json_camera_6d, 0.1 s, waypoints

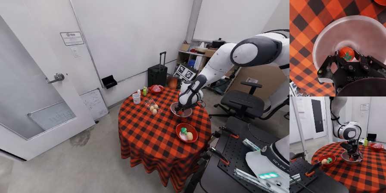R 352 157 943, 4 79 61, -94 23 -24, 60. Camera 748, -3 -78 -63
{"arm": {"position": [0.352, 0.157, 0.943], "rotation": [0.333, 0.570, -0.752, -0.942, 0.233, -0.241], "gripper": 0.060}}

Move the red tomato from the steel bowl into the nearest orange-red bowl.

{"arm": {"position": [0.352, 0.158, 0.947], "rotation": [0.338, 0.583, -0.739, -0.941, 0.231, -0.248], "gripper": 0.019}}
